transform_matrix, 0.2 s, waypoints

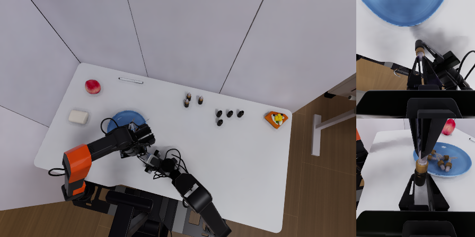R 222 84 60, 24 95 -21, 97 -25 0, 22. L 224 90 115, -1 -1 -100, 48 -88 0, 5. Camera 131 -117 1021, 30 7 -95, 23 -97 0
right matrix: 0.049 0.969 0.242 0.222 0.201 -0.246 0.948 0.084 0.978 0.003 -0.207 0.060; gripper: 0.022
left matrix: 0.878 0.479 -0.009 0.224 0.479 -0.878 -0.007 0.090 -0.012 0.002 -1.000 0.115; gripper: 0.005

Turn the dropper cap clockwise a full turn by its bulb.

right matrix: 0.045 0.971 0.233 0.222 0.200 -0.237 0.951 0.083 0.979 0.003 -0.205 0.060; gripper: 0.000
left matrix: 1.000 0.011 -0.011 0.225 0.011 -1.000 -0.002 0.089 -0.011 0.002 -1.000 0.114; gripper: 0.000
